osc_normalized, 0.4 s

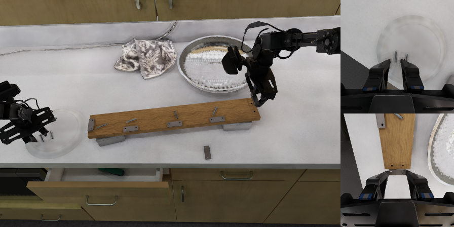R 485 -311 103, -1 0 -100, 100 -3 -1, 45. L 500 384 37, 31 16 -94, 45 -89 0, 26. Camera -6 -18 715, 61 -3 -79, -13 -99 -6

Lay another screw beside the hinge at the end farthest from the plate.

[0.001, 0.007, -0.003, 0.000, 0.000, 0.000, -0.06, 0.000, 0.000, 0.000, 0.000, 0.000, 0.000, 0.18]
